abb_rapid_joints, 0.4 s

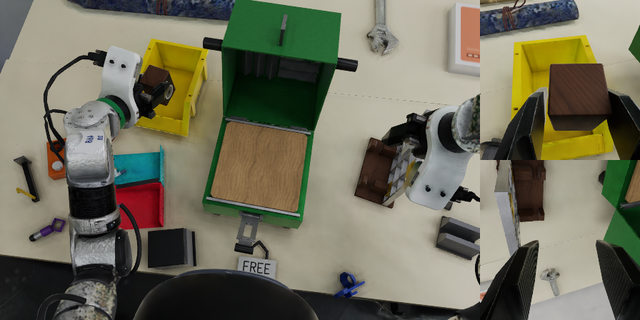R joints -103 -68 71 54 -13 -86 62, 344 -214 193, 28 19 -94, 15 96 24, 42. L joints -57 23 15 10 8 62 -35, 449 186 141, 85 -26 -45, -28 -96 2, 40. Camera 81 -3 683, 40 4 -92, 11 -99 0
T_ROB_R: MoveAbsJ [-102.9,-67.5,71.1,53.7,-13.5,-85.7,61.9], vmax, fine, tool0;
T_ROB_R: g_MoveTo 41.6;
T_ROB_L: MoveAbsJ [-57.4,23.1,15.4,10.0,7.8,62.1,-35.2], vmax, fine, tool0;
T_ROB_L: g_MoveTo 39.9;

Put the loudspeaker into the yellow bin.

T_ROB_R: g_MoveTo 40.0;
T_ROB_L: MoveAbsJ [-58.1,15.4,18.6,17.6,11.3,56.2,-22.6], vmax, fine, tool0;
T_ROB_L: g_MoveTo 29.2;
